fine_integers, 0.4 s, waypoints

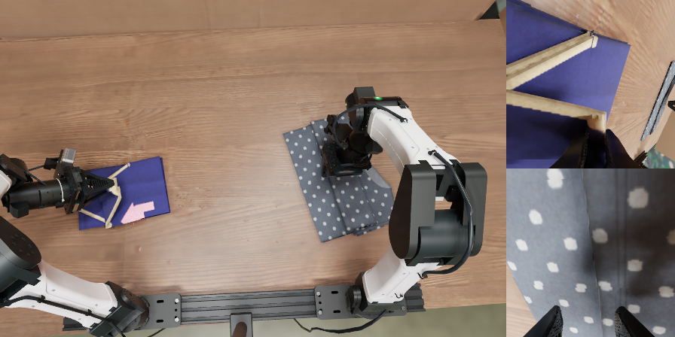R 296 -217 42, -16 24 -96, 6 -97 -25, 33. L 284 316 69, 29 -73 -63, 34 -53 77, 12. Camera 68 -11 828, 30 -2 -95, -5 -100 0
29573,-21693,4160,-28837,-1215,2270,3280,28360,31599,6860,21823,5502,1395,1162

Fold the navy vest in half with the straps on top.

28984,-21464,5360,-31014,-1926,-2350,3369,30729,38991,7360,20942,3263,3440,0
